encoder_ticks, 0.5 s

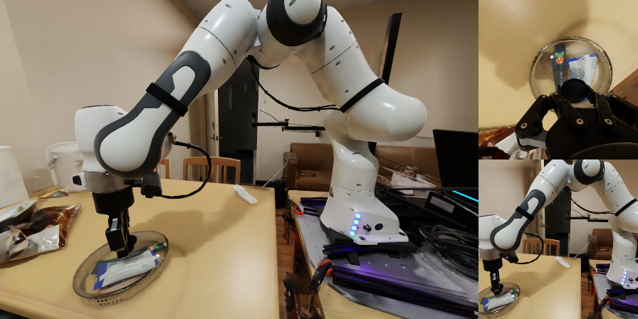R joints 17 39 2 -102 -2 142 -18, 624 213 69, 0 0 -100, -62 78 -1, 56. Camera 274 512 388, 15 -96 -23, -99 -16 1
2240,2496,2073,889,2020,3667,1848,56

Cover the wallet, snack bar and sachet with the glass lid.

2240,2486,2072,887,2021,3656,1848,88
